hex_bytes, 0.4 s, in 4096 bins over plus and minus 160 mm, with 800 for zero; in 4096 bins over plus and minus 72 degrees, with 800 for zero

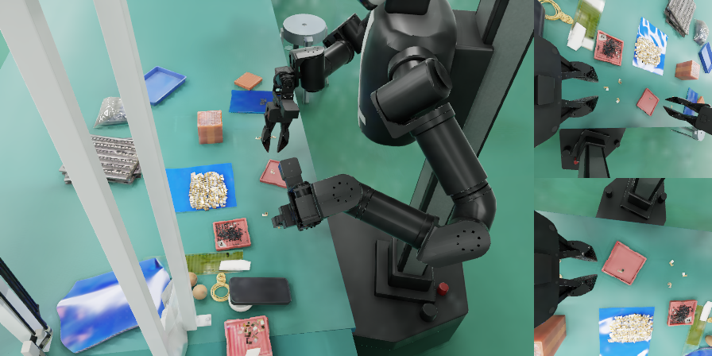R 17 1041 1115, -14 96 -22, -97 -18 -17, 30. L 50 1002 781, -16 85 50, 95 0 30, 33. Camera 1083, 0 73 69, 100 0 0

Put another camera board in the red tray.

49E7167968BC6B74D3A81800800800800800800A8E
